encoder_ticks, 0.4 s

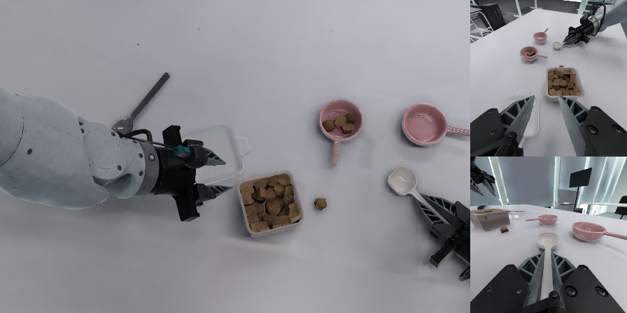R joints -78 -42 53 -36 58 -38 65, 401 -355 14, 66 70 -27, 73 -68 1, 9. L joints 156 86 -101 -105 -112 -31 -5, 382 -17 102, 23 -67 -71, -94 -33 1, 39. Camera 127 -64 978, 32 3 -95, 10 -99 0
1160,1573,2655,1639,2707,1612,2789,9,3826,3029,903,848,770,1691,1989,39

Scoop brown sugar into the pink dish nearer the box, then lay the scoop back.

1160,1573,2653,1637,2708,1612,2787,34,3826,3029,903,848,770,1691,1989,40
